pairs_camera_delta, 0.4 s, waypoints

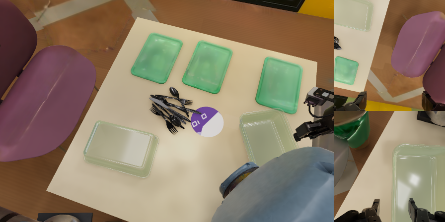R 417 75 691, -18 44 88, -97 7 -23, 49. L -367 -135 433, 0 -8 100, -100 -1 0, 87. Camera 769, 0 -42 -91

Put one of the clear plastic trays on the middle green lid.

R: position x=-7 y=+14 z=+30 rotation rx=+0.0 ry=+0.2 rz=+0.2 grip=-19
